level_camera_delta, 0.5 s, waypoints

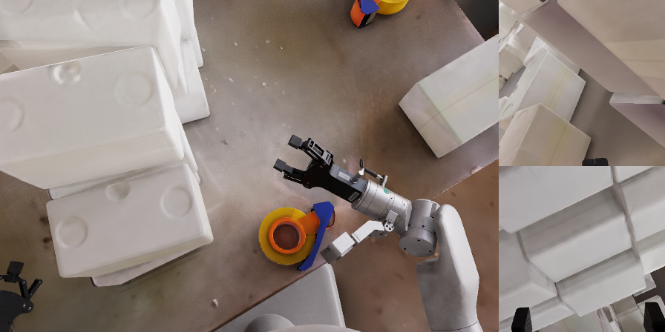R 69 767 193, -88 -10 46, 26 -92 29, 71. L -377 762 6, 21 11 97, 70 68 -23, 0. Camera 997, 0 98 22, 100 0 0

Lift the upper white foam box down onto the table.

R415498441559473489500 L529500522510524536500
